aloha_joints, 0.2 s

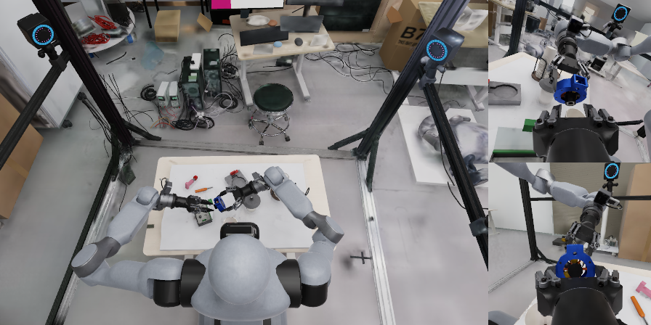R joints -19 67 -22 71 28 0 -80, 411 106 195, -34 90 -28, 93 36 1, 76. L joints 34 -25 16 -89 -55 16 65, 399 146 191, 0 -92 -39, -89 -17 42, 46. Camera -157 -11 1459, 54 0 -84, -1 -100 0
[0.602, -0.436, 0.278, -1.549, -0.964, 0.278, 1.132, 0.51, -0.329, 1.171, -0.385, 1.233, 0.496, -0.003, -1.404, 0.85]

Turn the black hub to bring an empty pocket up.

[0.573, -0.490, 0.298, -1.499, -0.955, 0.315, 1.162, 0.51, -0.329, 1.171, -0.385, 1.233, 0.496, -0.003, -1.404, 0.39]
